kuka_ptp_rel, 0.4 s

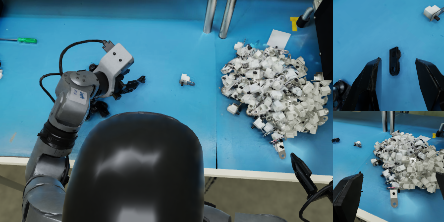R joints 16 -16 -70 -40 22 46 79, 171 -280 144, 89 37 -28, 38 -93 -1, 80. L joints -39 33 -10 -18 1 73 -46, 351 92 57, 55 -51 -66, -71 -71 -4, 37. Camera -7 -15 705, 39 3 -92, 7 -100 0

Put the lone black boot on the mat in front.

L: PTP_REL {A1 0.05, A2 -0.57, A3 -0.49, A4 0.97, A5 0.44, A6 -1.00, A7 0.45}
L: GRIP(37.0)
